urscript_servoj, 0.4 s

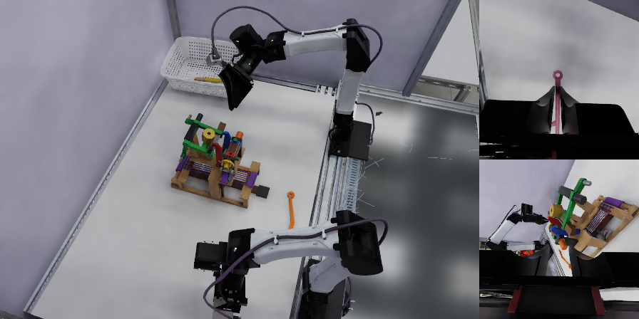R joints 5 92 77 -20 -61 25, 366 -112 270, 31 91 -27, 45 -39 -80, 37. L joints 13 78 54 -57 -28 -88, 234 405 93, 3 48 -88, 97 19 15, 9. Camera 126 621 1074, 16 -55 -82, -96 -28 -1
servoj([0.0929, 1.6115, 1.3443, -0.3530, -1.0704, 0.4307]) # right
rq_move(142) # right
servoj([0.2189, 1.3572, 0.9347, -0.9952, -0.4856, -1.5363]) # left
rq_move(226) # left

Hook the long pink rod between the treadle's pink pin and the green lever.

servoj([0.1907, 1.5970, 1.2704, 0.2483, -1.2249, 0.6754]) # right
rq_move(144) # right
servoj([0.0612, 1.2305, 1.0192, -0.9352, -0.3530, -1.4075]) # left
rq_move(255) # left
